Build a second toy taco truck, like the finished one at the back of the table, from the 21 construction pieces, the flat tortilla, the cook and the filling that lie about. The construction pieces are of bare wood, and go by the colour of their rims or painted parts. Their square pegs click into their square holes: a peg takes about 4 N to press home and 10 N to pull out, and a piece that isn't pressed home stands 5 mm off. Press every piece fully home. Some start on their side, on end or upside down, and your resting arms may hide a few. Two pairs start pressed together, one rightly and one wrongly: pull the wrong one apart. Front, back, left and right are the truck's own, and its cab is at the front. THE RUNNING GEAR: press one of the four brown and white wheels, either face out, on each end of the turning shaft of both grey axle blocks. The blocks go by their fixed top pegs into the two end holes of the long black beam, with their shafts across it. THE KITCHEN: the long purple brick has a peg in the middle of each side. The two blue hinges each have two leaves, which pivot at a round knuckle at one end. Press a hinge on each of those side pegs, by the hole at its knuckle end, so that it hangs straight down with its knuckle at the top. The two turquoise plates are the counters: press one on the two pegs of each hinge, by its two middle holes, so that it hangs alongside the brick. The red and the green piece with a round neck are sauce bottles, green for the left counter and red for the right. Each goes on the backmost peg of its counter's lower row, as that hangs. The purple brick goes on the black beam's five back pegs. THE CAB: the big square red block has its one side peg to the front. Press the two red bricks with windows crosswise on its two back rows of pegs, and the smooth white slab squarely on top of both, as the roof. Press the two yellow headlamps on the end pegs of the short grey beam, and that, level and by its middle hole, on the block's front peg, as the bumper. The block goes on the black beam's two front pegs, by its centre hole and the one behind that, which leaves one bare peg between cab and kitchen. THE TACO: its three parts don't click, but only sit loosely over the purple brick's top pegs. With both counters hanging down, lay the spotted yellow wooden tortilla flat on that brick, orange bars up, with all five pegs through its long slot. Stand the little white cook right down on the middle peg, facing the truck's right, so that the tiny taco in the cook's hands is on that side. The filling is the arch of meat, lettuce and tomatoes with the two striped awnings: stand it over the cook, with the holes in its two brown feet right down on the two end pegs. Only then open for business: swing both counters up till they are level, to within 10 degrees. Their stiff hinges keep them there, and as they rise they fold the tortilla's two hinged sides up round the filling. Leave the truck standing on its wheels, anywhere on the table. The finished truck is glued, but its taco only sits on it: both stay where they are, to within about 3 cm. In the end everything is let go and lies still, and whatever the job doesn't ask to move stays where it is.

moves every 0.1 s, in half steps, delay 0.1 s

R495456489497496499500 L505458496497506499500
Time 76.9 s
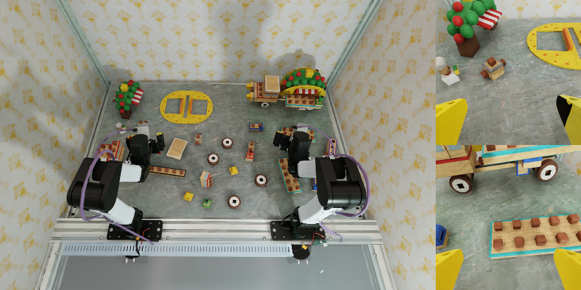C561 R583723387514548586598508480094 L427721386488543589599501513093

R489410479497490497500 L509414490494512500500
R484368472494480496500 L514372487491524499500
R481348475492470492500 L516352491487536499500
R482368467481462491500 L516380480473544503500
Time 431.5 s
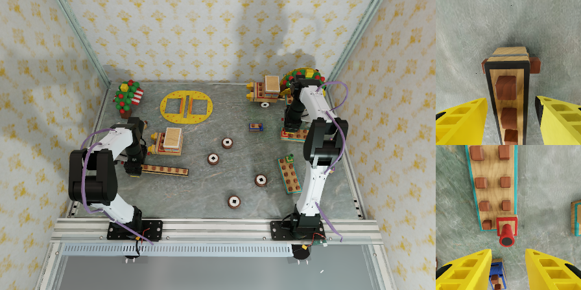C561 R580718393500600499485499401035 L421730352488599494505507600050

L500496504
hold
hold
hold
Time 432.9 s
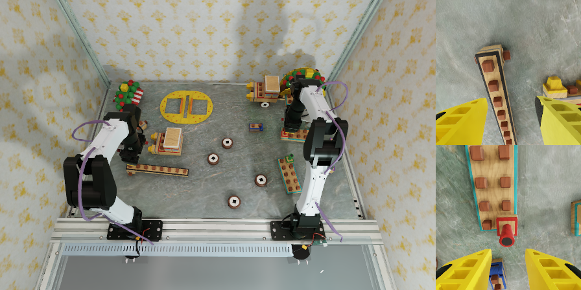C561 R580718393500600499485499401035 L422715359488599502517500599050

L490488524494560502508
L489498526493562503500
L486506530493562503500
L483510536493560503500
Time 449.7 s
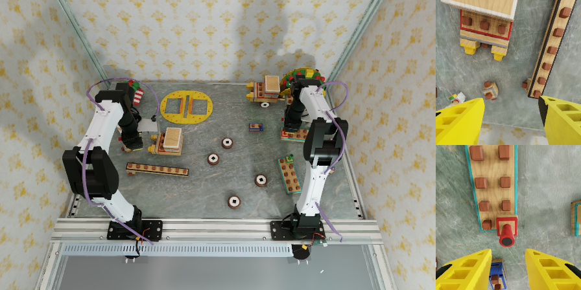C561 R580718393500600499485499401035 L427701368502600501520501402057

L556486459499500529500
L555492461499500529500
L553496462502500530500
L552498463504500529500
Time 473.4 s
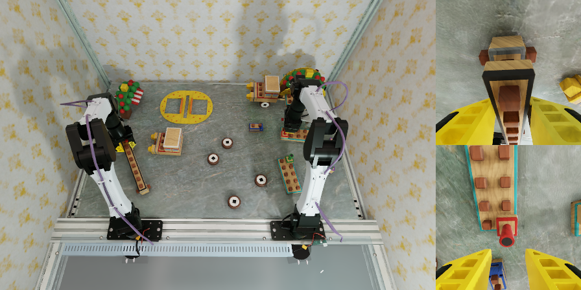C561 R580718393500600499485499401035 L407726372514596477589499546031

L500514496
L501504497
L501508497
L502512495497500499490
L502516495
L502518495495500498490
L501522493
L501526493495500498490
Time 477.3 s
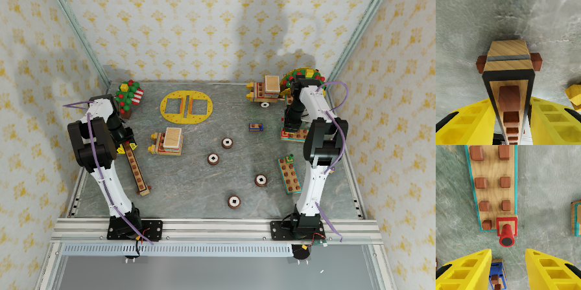C561 R580718393500600499485499401035 L407729372514596474589499546031

L503542492497500503490
L503542492493500505490
L501528493494500502490
L501514497496500500490
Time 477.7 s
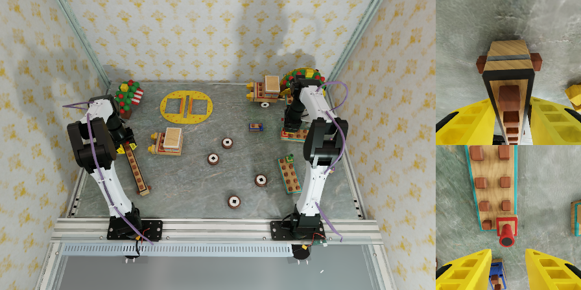C561 R580718393500600499485499401035 L407729372514596475589499546031

L502506499497500499490
L503500497497500499490
L502500495
L500502496
L500502496
L502502495
L500500496
L500500496
L500502496
L500502496
L500500496
L500500496
L502502495
L500500496
L500502496
R490478498500484500540 L500484496
R479456496500468500540 L502466495
R468442485500454500524 L502448495
R456436473498446501505 L500432496
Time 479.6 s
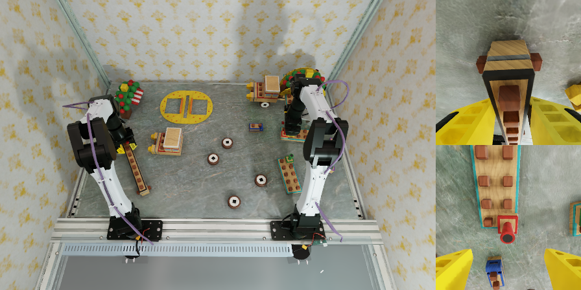C561 R579715394500600500491500400075 L407729372514596474589499546031

R450444454496442502500 L500436500
R452438449498442501500 L501448502
R452436444503442501500 L501460497
R454446437501442502500 L500462500
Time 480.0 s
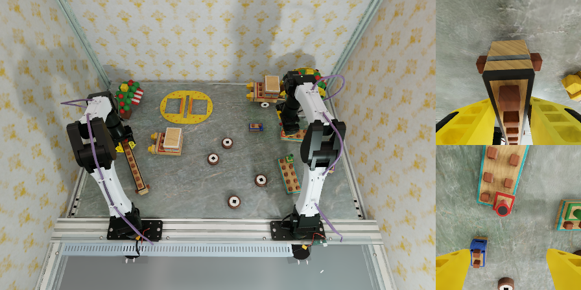C561 R572710390500600499517499401078 L407725371514595472589500546031

R456460432498442501500 L499464503
R457468435498442501500 L500464504505500502490
R459474435498442501500 L498468505505500502490
R459474435498442501500 L499474503505500502490
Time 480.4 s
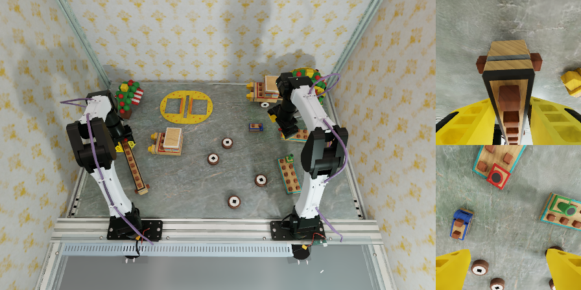C561 R565705382500600499543499410078 L407723371515595472589500546031

R461478434500442500500 L501480502
R462480436501442502500 L501484502
R464484435501442502500 L499486503505500502490
R466486440503442501500 L499490503
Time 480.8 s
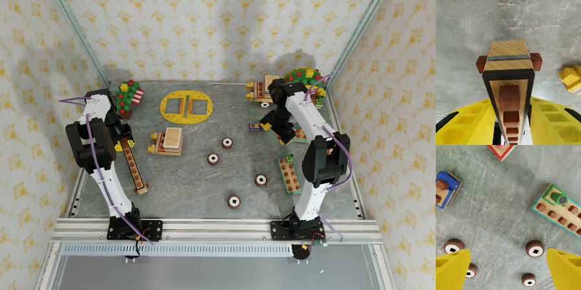C561 R559703373500600497566498425078 L407721371514595473589500546031

R469490442503442503500 L499496503
R470492443505442502500
R471496447506442504500
R468500450509442505500
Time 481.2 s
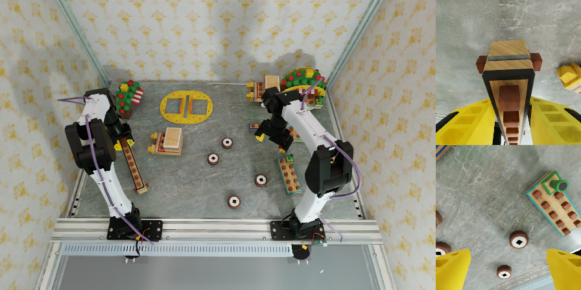C561 R554703363501600495584496445078 L407720371514595474589499546031

R470506454509444505500
R471508456509444505500
R474512459509444505500
R476516458509442507500
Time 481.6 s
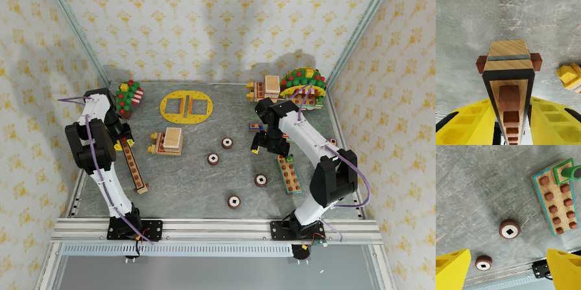C561 R550705353502600494595496470078 L407720371514595474589499546031

R478522459509442507500
R479526461509442507500
R480536469510442509500
R485540474510444509500
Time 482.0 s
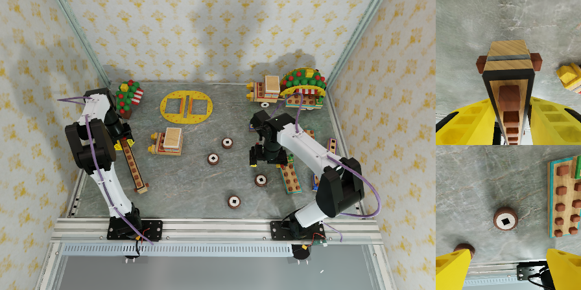C561 R548710344503600494600497496078 L407720371514595474589499546031

R487528490510458509500
R487526501512462508500
R488524507513466510500
R493528503510468509500
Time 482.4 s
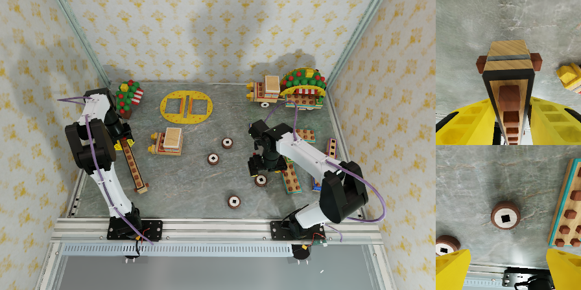C561 R548716340503600494599498516078 L407720371514595474589499546031

R493524505510470509500
R491514510510478509500
R489510511510484509500
R489510511510490509500
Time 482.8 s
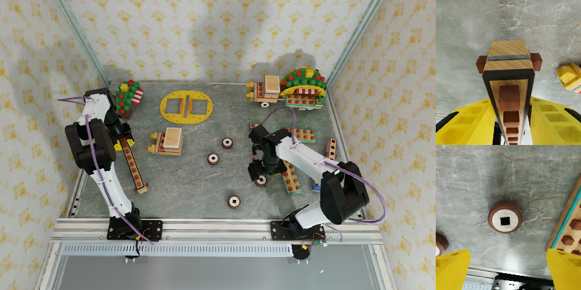C561 R549720339503600494596498528078 L407720371514595474589499546031

R491514510509494507500
R491514510509494507500
R489514511509496507500
R489510511509496505500
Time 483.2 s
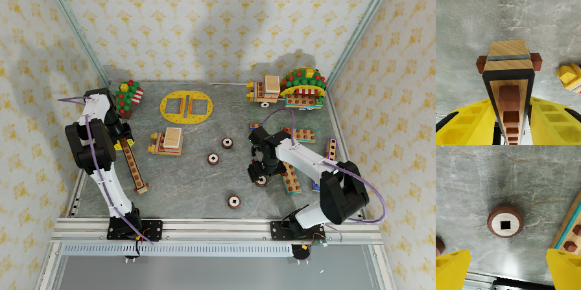C561 R549723339503600495596499529078 L407720371514595474589499546031

R491504510507496506500
R491502510507496506500
R492502508506496504500
R492502508506496504500
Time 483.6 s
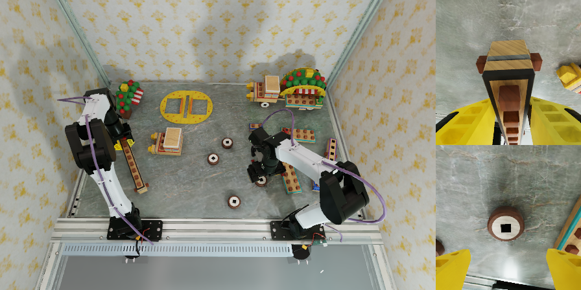C561 R548723339502600496595499530078 L407720371514595474589499546031

R492500508506496504500
R493500505504496505500
R495498504
R496498502
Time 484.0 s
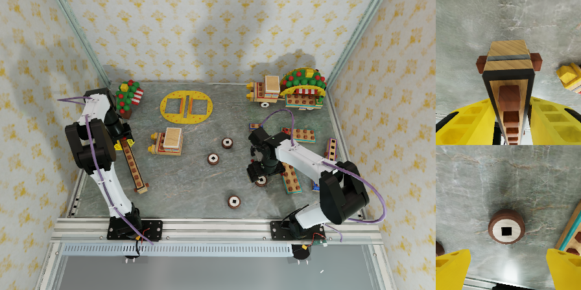C561 R548724340501600498595499531078 L407720371514595474589499546031

R496496502
hold
hold
hold
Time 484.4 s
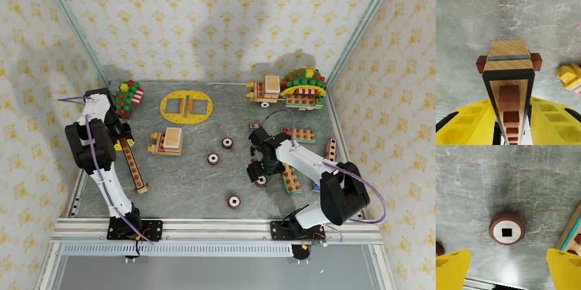C561 R548724340501600499595500532078 L407720371514595474589499546031

hold
R499520498
R498536496500498500500
R498546496
R494540500
R493536505
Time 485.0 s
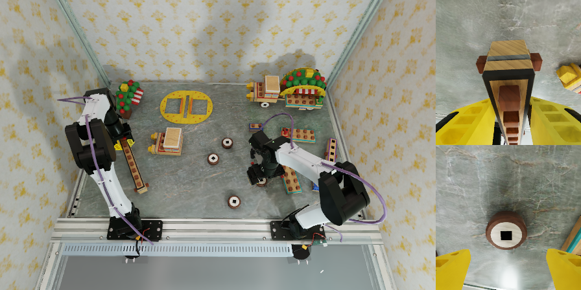C561 R548728339501600499595500532078 L407720371514596474589499546031

R493536505
R496536502
R498532501
R498528501
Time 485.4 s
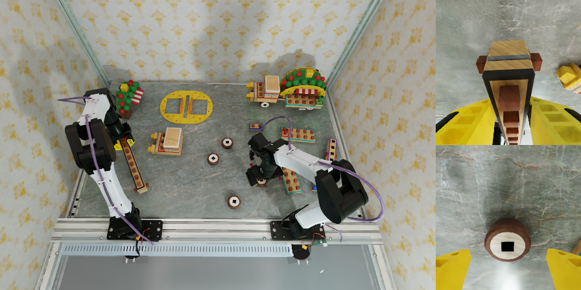C561 R548731339500600500595500532078 L407720371514596474589499546031

R498528501
R499530498
R499526498
R500520496
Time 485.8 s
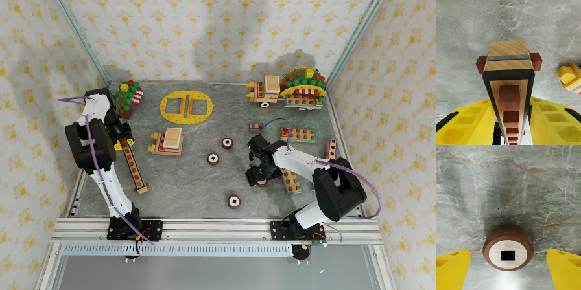C561 R547734340499600501595500532078 L407720371514596474589499546031

R499516498
R500514496
R502514495494498496500
R502514495494498496500
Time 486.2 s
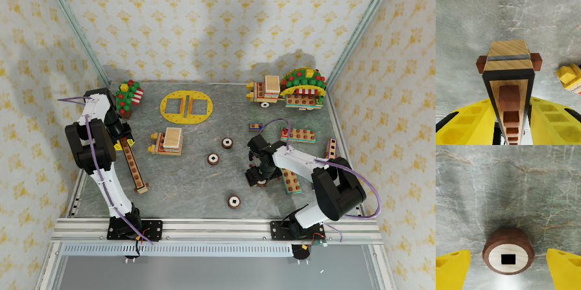C561 R547735340499600501595500532078 L407720371514596474589499546031

R502512495
R501506497
hold
R500500500500500500460
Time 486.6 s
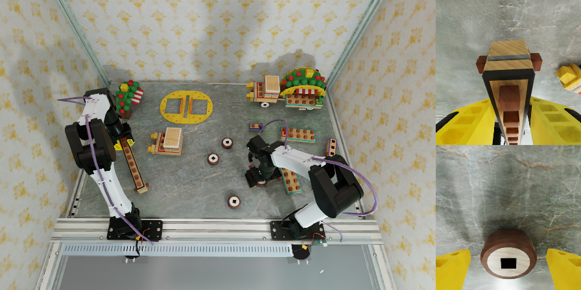C561 R547736340500600499594500533078 L407720371514596474589499546031

R502502499500500500460
R500500500500500500460
R500500500500500500460
R500500500500500500460
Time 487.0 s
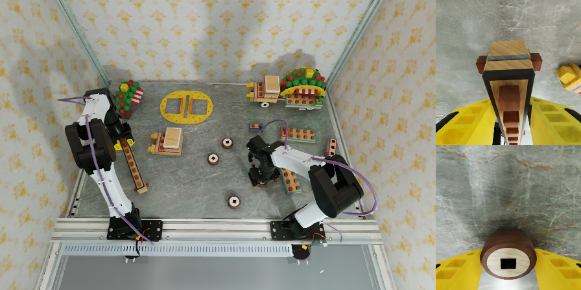C561 R547736340500600499594500533050 L407720371514596474589499546031

R500500500500500500460
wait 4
R500488500 L510496472502502499490
R500476500 L520490444504506500490
R500470500 L524484429504508500490
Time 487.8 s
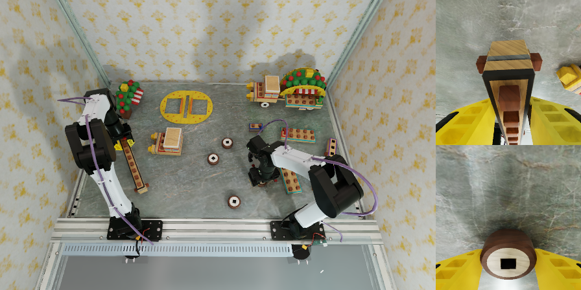C561 R547736340500600499594500533050 L408721370514595474589500546031

R500454500 L539464444513522501490
R500440500 L552458469524536501490
R491426504515494505490 L570460477526546500490
R484422504526486511490 L578462478525550498490
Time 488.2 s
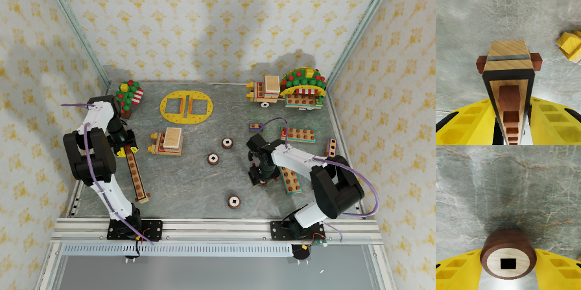C561 R547733340500600499594500533050 L415717362511597477593498536031

R489438500523488508490 L552474484518536497490
R486446504525486509490 L550476485518534497490
R484454503528484505490 L557476485520536496490
R486462504526486504490 L550478485518532497490
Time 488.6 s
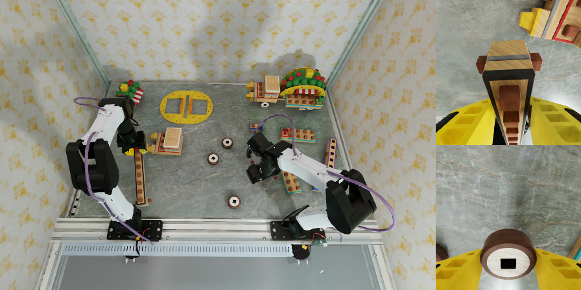C561 R543725340493599511591502541051 L425712359508598484598495517031

R481458510532486508490 L561470485519536494490
R475458519537486510490 L564470486521536493490
R475462519534488509490 L555478486517532493490
R468456527539488514490 L564474482518534492490
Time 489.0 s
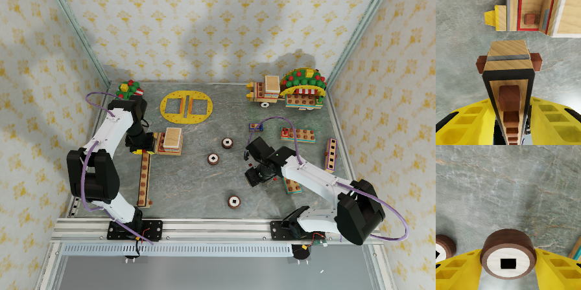C561 R540721338488597521587500549051 L435708358506599491600494498031

R463452531543488514490 L567472483520536491490
R467456529539490514490 L558476484518532490490
R461450532542488517490 L565474485519536490490
R458448535545488518490 L568472486521538489490
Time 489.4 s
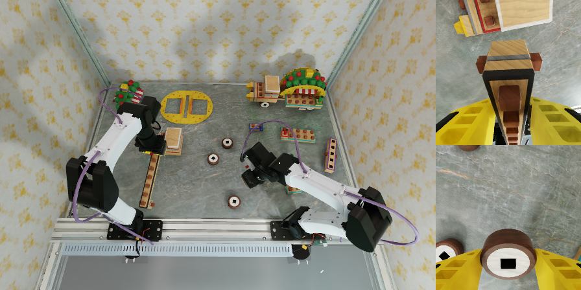C561 R535717339482593532582497556051 L445704355507600497598493480031

R464452533541490515490 L556476489518532490490
R458446535545488518490 L563470489521536487490
R451440538548486521490 L569466493522538486490
R460446534541490520490 L556470498521530487490
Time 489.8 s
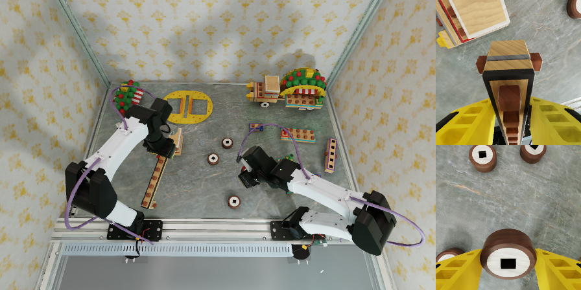C561 R530714340474587543577492563051 L454701352509600502593493464031

R455438537544488523490 L564464501523536484490
R449434539550486525490 L567456509526540480490
R441432536552484526490 L576452535526536480490
R440426538553484528490 L581452557525528481490
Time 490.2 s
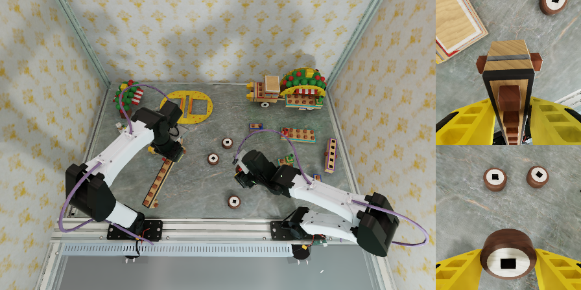C561 R525712341465578552571486569051 L462699350511599505585493448031

R447424540548488527490 L568462569519518483490
R445420539552488530490 L545484550511512489490
R439416536555484533490 L527496528505510491490
R433412537558482534490 L518492512505508491490
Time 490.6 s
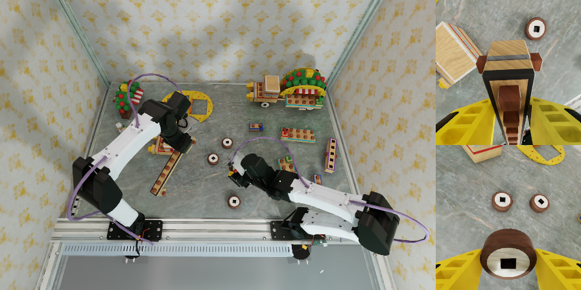C561 R518709344455566560565479573051 L469694357516598510581493441031

R430406540561480535490 L518490512507508491490
R426404540561478537490 L517492510505506491490
R424406536561478537490 L517492510505506491490
R423402533560476540490 L515492511506506493490
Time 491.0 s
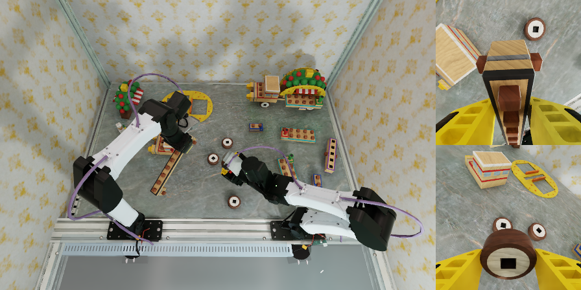C561 R511706347443549566559468574051 L470694357517598510580492440031

R423396533561474542490 L513494510506504493490
R432398529556476539490 L508496508505502496490
R446402525551478537490 L504498505
R456404523546482537490
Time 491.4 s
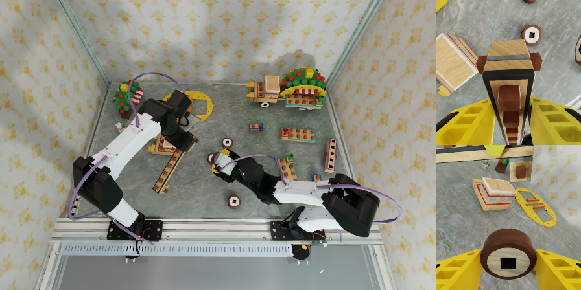C561 R501704350431532565551457575050 L471693358520597512578492438031

R464410524543484534490
R470420526532490530490
R474426526526494526490
R476426525522498526490
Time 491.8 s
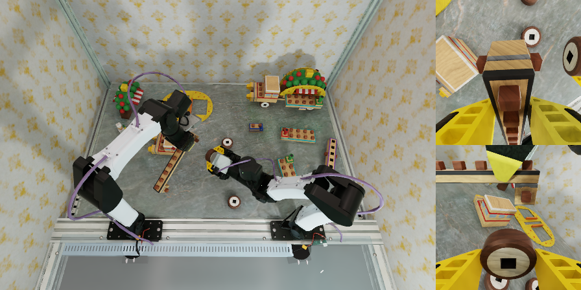C561 R496702352425521563548452573050 L472693359520597512578492438031

R480424526519500525490
R479422528517500525490
R479424528516500523490
R478428531516502522490
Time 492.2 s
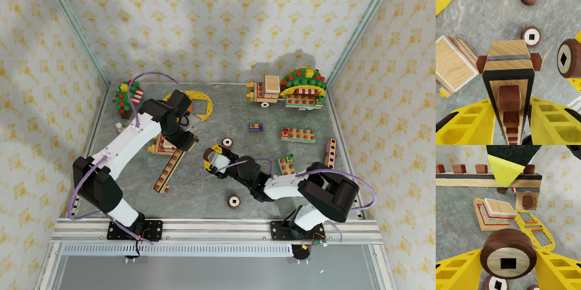C561 R494702353424518562548451573051 L472693359520597512578492438031

R478432531513502521490
R481432527513502521490
R486434523513502521490
R491438521513502521490
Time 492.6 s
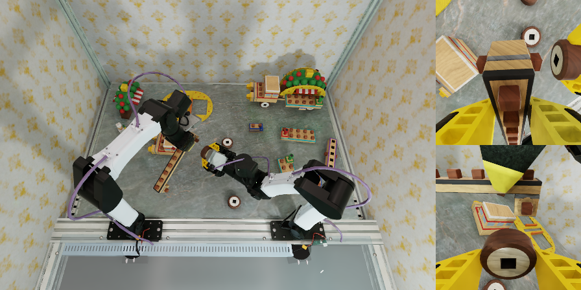C561 R491701355424517562548451573051 L472693359520597512578492438031

R493438520513502521490
R493436520513502521490
R493436518513502521490
R494442516512502519490
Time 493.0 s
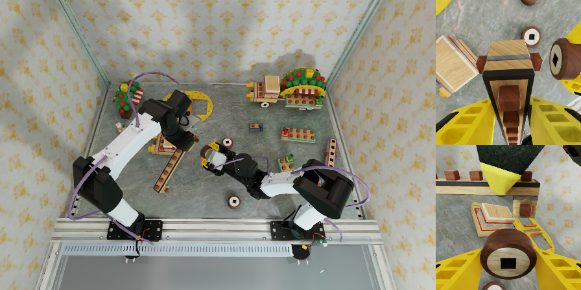C561 R491700356424515563549451572051 L472693359520597512578492438031

R496456510508500514490
R500476504505500507490
R501490502
R499496498
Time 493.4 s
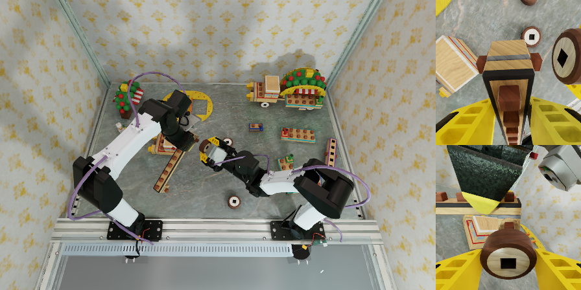C561 R490694358423508564553451569051 L472693359520597512578492438031

hold
hold
L505506496503500497490
L511508495505500496490
L514508496508500494490
